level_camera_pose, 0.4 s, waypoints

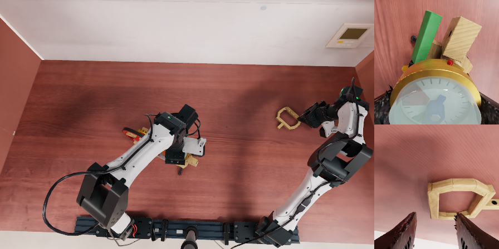R 495 883 398, -27 91 32, -76 1 -65, 41. L -36 815 221, 7 100 -3, -10 -3 -99, 79. Camera 934, -1 93 38, 100 1 0
R624721350473591532424501435041 L491704305507600497490497401079

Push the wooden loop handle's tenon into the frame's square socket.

R624723353474590535425504434041 L491704305507600497490497401037
